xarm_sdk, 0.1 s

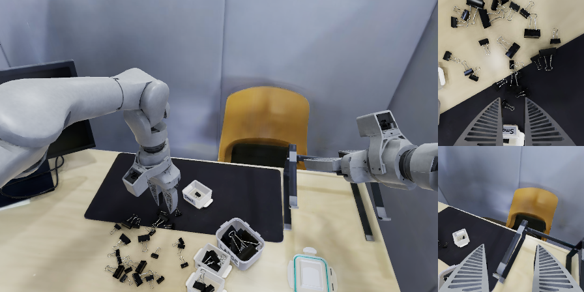R 595 -211 290, 70 32 -64, 42 -91 0, 88. L 589 193 66, 6 -4 -100, 52 86 0, 39. Camera 20 12 800, 76 5 -65, 9 -100 3
right.set_servo_cartesian([595.4, -210.6, 289.9, 179.9, -50.1, 24.8])
right.set_gripper_position(624)
left.set_servo_cartesian([589.4, 193.4, 65.9, -179.9, 4.3, 148.8])
left.set_gripper_position(273)

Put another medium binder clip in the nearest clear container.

right.set_servo_cartesian([595.2, -210.4, 289.7, 180.0, -50.1, 24.7])
right.set_gripper_position(639)
left.set_servo_cartesian([587.1, 197.4, 56.9, -180.2, 3.9, 148.8])
left.set_gripper_position(279)
